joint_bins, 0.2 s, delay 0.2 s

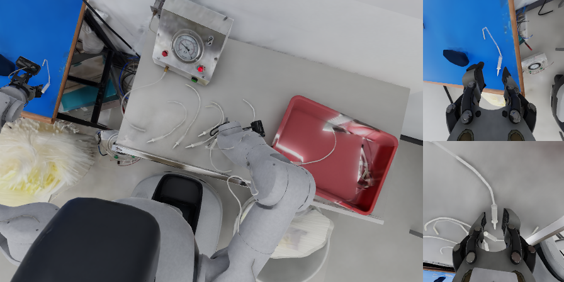R joints 31 -80 -72 -99 148 24 -20, 384 -205 18, 7 -12 -99, -86 -51 0, 36. L joints 51 1 -29 -89 26 1 -32, 394 638 101, 47 31 -83, -18 -89 -43, 35. Camera 289 -120 1092, 6 1 -100, 25 -97 0

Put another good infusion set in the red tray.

128 128 128 128 129 128 128 76 128 128 128 128 128 128 128 75
